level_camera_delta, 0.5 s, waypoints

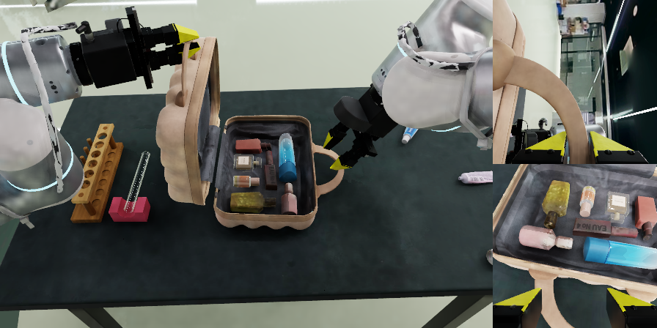R 175 586 522, -50 87 -3, -13 -4 99, 51. L -104 322 550, 94 2 35, 3 -100 -2, 14. Camera 699, -2 76 65, 100 3 0

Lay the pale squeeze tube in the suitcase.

R752538538498501499499 L500500500500500500486
